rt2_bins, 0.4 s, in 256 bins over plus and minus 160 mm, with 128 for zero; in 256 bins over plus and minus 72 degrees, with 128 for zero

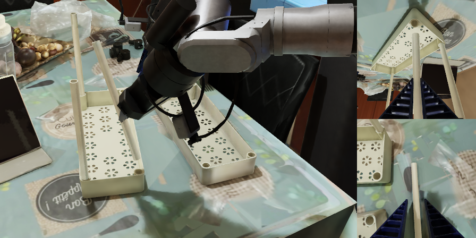R 476 -246 61, 53 0 -84, -4 -100 -3, 33. L 567 149 173, 37 -44 -82, 77 64 0, 14. Camera 653 883 655, -21 -81 -55, -97 24 3

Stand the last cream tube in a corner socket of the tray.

0 128 128 126 127 128 130 175 128 128 127 128 128 128 255
